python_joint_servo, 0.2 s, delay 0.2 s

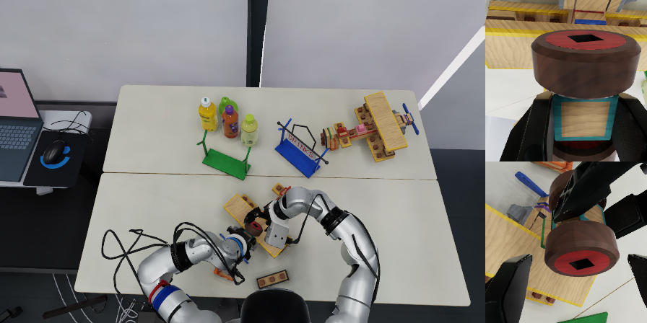R joints -92 -37 71 26 15 -45 67, 274 26 176, -17 57 -80, 16 82 55, 69. L joints -67 59 -43 -31 44 -58 -67, 254 50 147, 47 -34 -81, 62 78 4, 31. Camera 41 49 1048, 44 2 -90, 2 -100 -2
right.servo_j([-1.606, -0.645, 1.234, 0.461, 0.262, -0.782, 1.175])
right.gripper.move(0.069)
left.servo_j([-1.174, 1.036, -0.752, -0.550, 0.776, -1.004, -1.173])
left.gripper.move(0.031)

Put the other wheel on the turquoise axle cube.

right.servo_j([-1.607, -0.674, 1.227, 0.556, 0.347, -0.845, 1.245])
right.gripper.move(0.070)
left.servo_j([-1.174, 1.035, -0.752, -0.550, 0.767, -0.999, -1.173])
left.gripper.move(0.016)
